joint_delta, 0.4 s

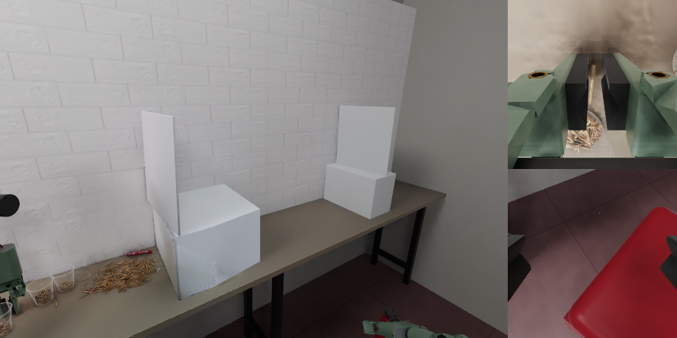R joints 109 -87 -68 -81 13 52 -9, 739 -423 -144, 75 0 -66, 2 -100 2, 75. L joints 38 53 -88 -58 -37 114 -37, 635 712 22, 1 1 -100, 61 -79 0, 9. Torso joints 450. Base. Camera 89 2 609, 96 1 -29, 1 -100 0

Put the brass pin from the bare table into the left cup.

L504500498497500501500502 B500500500
